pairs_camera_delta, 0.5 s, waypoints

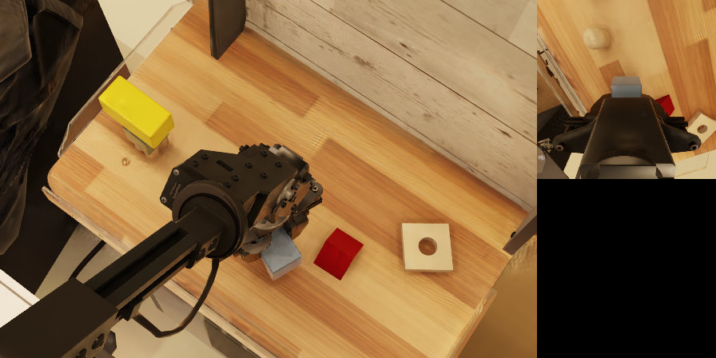R 0 49 733, 2 31 95, 86 -49 14, 31. Camera 767, 0 -33 -94

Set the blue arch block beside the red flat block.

position x=-3 y=+17 z=+30 rotation rx=-1.2 ry=-0.8 rz=+1.9 grip=-31
